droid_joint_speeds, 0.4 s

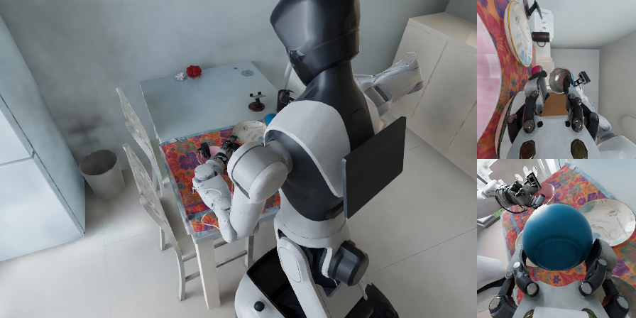R joints -54 4 28 -119 -7 -20 5, 365 -235 186, 51 71 -49, 67 -68 -29, 115. L joints 73 -89 -74 -71 -10 -12 -55, 440 -50 146, 37 -93 5, 4 7 100, 30. Camera -378 630 1054, 55 -47 -69, -65 -76 0

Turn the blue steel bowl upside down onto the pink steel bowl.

[0.05, 0.29, 0.12, -0.17, 0.32, 0.31, 0.62, 0.38, 0.00, 0.00, 0.00, 0.00, 0.00, 0.00, 0.00, 0.75]
